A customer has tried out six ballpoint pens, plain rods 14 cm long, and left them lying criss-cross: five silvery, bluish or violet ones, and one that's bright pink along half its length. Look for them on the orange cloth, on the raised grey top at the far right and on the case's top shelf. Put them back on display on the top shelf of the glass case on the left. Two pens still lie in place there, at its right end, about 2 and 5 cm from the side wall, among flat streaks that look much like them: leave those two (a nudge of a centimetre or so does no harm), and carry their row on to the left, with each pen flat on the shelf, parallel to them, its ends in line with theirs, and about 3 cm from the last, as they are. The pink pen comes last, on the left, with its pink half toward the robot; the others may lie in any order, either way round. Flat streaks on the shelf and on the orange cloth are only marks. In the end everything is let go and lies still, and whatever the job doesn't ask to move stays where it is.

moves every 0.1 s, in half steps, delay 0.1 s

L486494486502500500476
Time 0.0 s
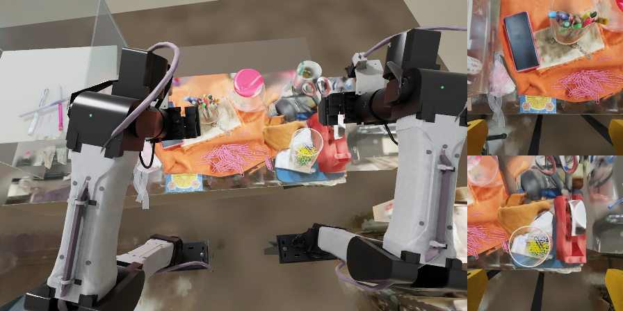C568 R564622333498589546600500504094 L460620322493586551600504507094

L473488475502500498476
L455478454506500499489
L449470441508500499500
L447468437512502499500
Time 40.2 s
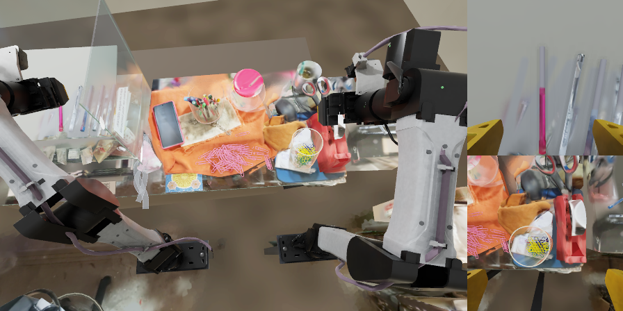C568 R564622333498589546600500504094 L385619338479580556596505528069

hold
L493514505500500500460
L490528513500500500460
L488548517500500500472
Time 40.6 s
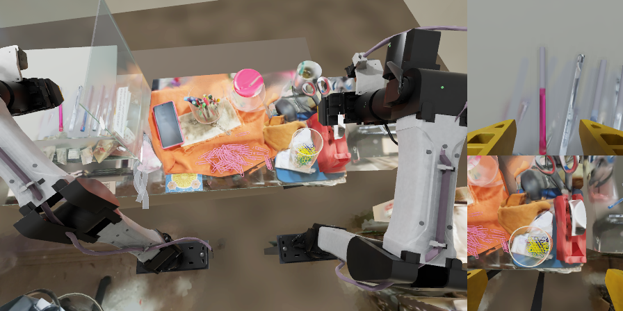C568 R564622333498589546600500504094 L385619338479580557596506528039

L490562513496500498490
L497558506496500498495
L504542502
L508524497
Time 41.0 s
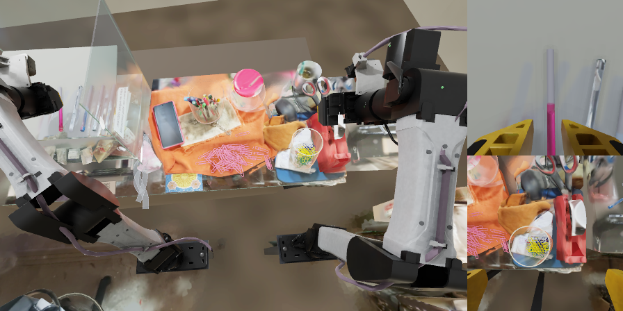C568 R564622333498589546600500504094 L381630342480581555596505528020

L511512495
L510502497
L513504495
L513502494
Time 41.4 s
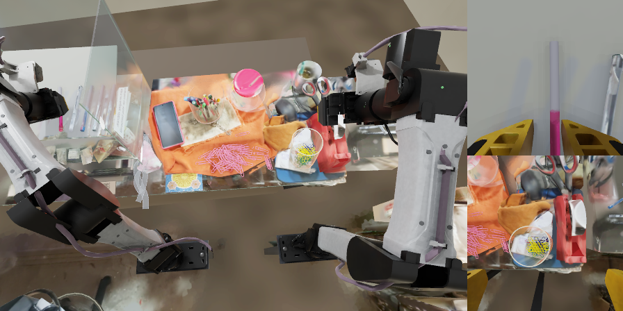C568 R564622333498589546600500504094 L381635342480582554596505528020

L515500494
L515500494
L515504494
L515508494
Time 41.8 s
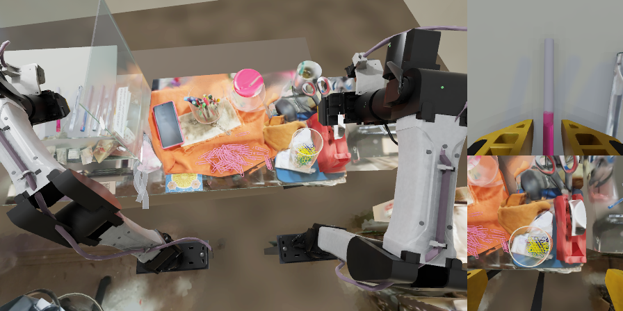C568 R564622333498589546600500504094 L381636342479580556596506528020

L515508494
L515508494
L515508494
L513508494
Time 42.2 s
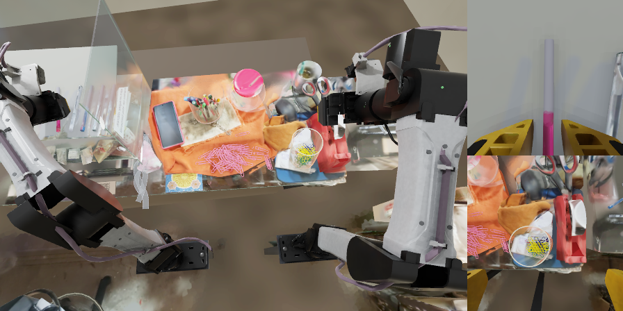C568 R564622333498589546600500504094 L381636342478580557596506528020

L513508495
L510506497
L508506497
L504506498
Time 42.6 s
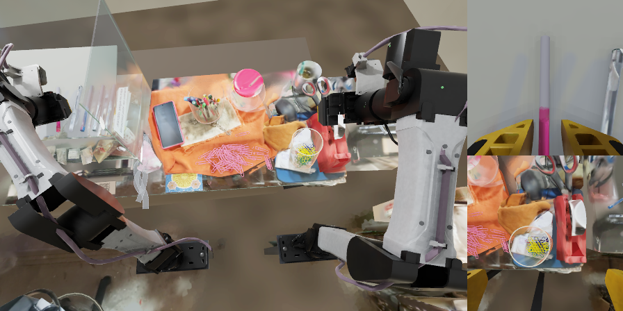C568 R564622333498589546600500504094 L382636342478579557596506528020

L504506498
L502506498
L502506498
L502506498
L502506500
L502504500
L502504500
L500504500
L500504500
L500504500
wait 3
L500504500
L500504500500500498480
L500504500500500498480
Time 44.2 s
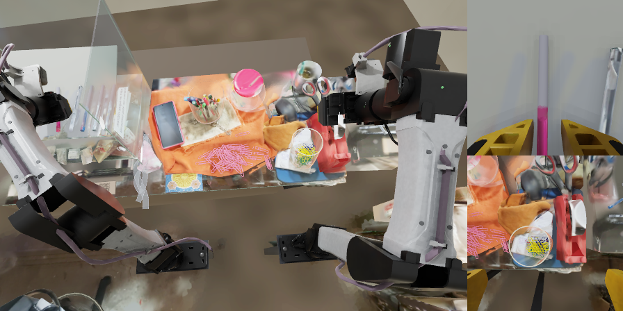C568 R564622333498589546600500504094 L383636342479579557596506528014

L494504499498498500492
L494504497498498500492
L494504499498498502492
L494482499503498504492
L494460499507498509492
L494440499512498514492
L494420499516498518492
R515508510498498500500 L496414500516498518492
R530518518494498499500 L496408500518498518492
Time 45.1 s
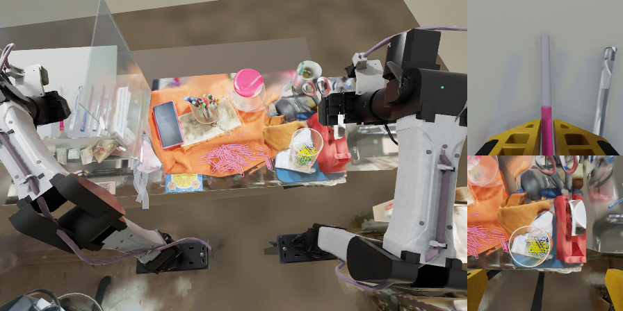C568 R564622333498589546600500504094 L383636342479580557596505527008

R547530530490494497500 L494402501520502519492
R556536539490490497500 L492392503524504519492
R561534544494488497500 L482394498522506519492
R563528546496486498500 L475402491520512515492
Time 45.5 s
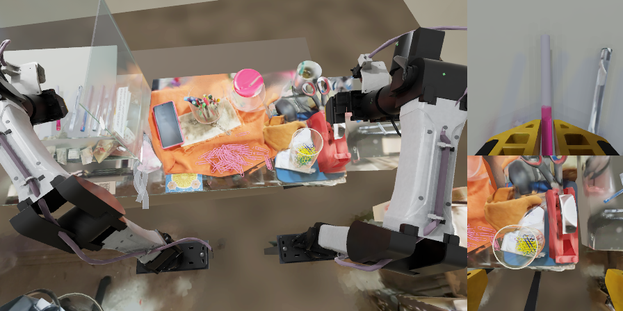C568 R572628336499592539600500503094 L383632341478579557596507528008

R561526544498484498500 L465414488519514512492
R561526544498482498500 L457430489517514510492
R561530542498482498500 L463442491515516510493
R563530544498482498500 L465444494515516510492
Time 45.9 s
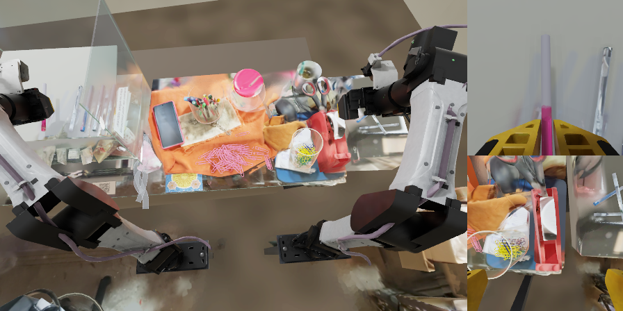C568 R583635342497594534600500507094 L379627337480579558597506525008

R565532542498482498500 L466442494517516512493
R565534542500484498500 L466442494519516512493
R566536540500484498500 L469446492517516512492
R566536538500484498500 L469448492517516512493
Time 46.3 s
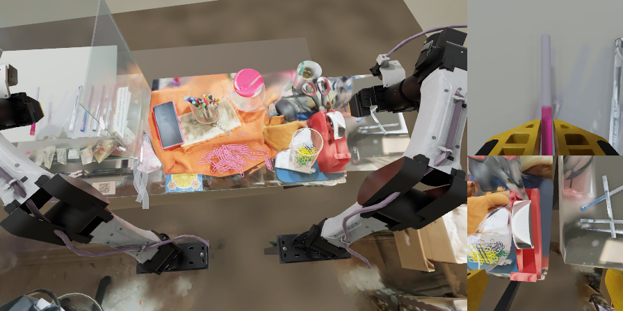C568 R595643349496595529599501512094 L374626334486580558598504519008

R566538540502484498500 L470450494519514512492
R566540538502484498500 L470452494519514512492
R564542538502484498500 L475454493517512512492
R564542538502484498500 L474454495517512512492
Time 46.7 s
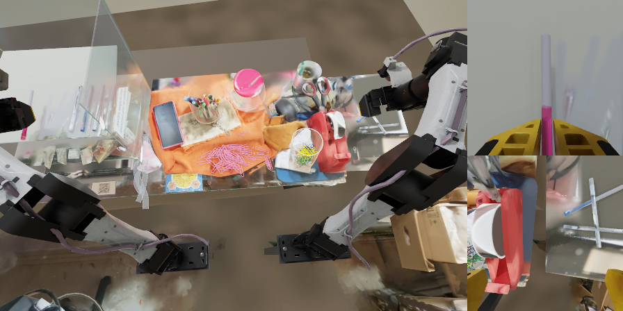C568 R604649353495596527599501516094 L371627332489580559599502516008

R564546536502484498500 L476456495517512512492
R562548536502484498500 L476456495518512514492
R556550535502486496500 L476458495518510514492
R550550534502486496500 L478458495517510512492
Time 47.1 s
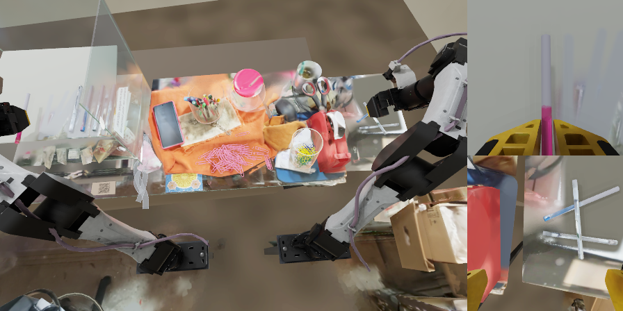C568 R614658358494596526598500521094 L368627330492579560599501512008

R539548531500486498500 L480460500517510512492
R531546526500488498500 L480460502517510512492
R522534519500490498500 L484458502517508512492
R514528516500492498500 L484456502518506514492
